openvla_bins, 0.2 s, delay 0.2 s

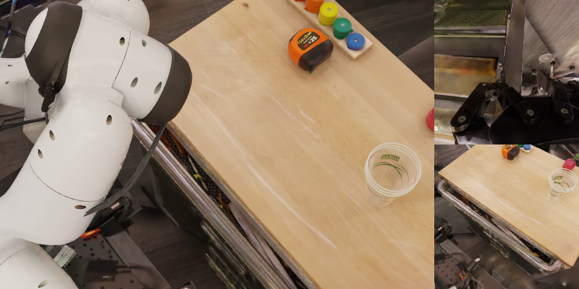R -200 -87 1527, 61 11 78, -51 -70 50, 60. Camera 1231, 0 -43 -90

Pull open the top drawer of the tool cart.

122 136 124 127 128 128 176
